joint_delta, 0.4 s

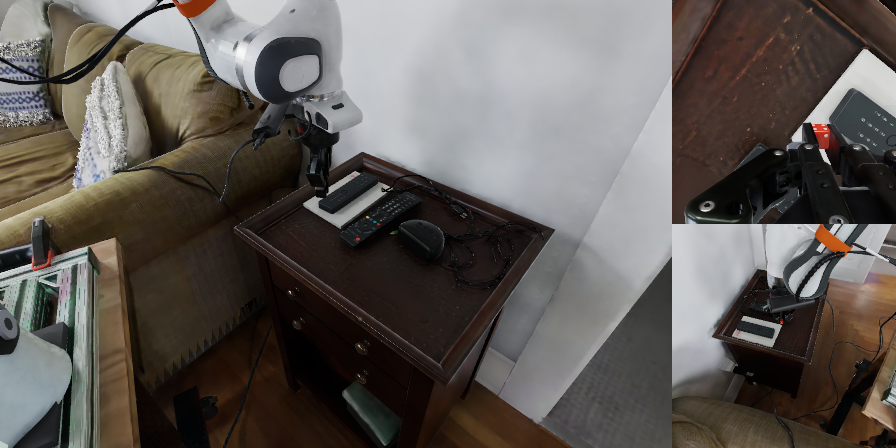R joints 22 29 0 -126 4 155 54, 513 218 93, 0 1 -100, 57 82 1, 14. Camera 274 -357 522, 32 69 -64, 89 -45 -3

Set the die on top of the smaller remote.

R518608491673491431519486
